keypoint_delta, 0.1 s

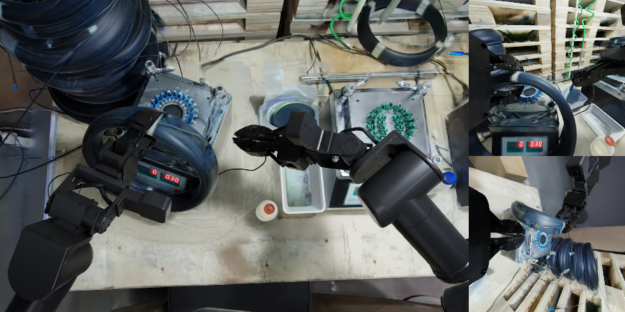R 13 774 205, -82 51 26, 30 0 95, 6. L -167 737 232, 35 50 79, -19 86 -47, 38. Camera 1097, 0 98 21, 100 0 0

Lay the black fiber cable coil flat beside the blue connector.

R500500500502500505498500495 L491493489509457524495521486
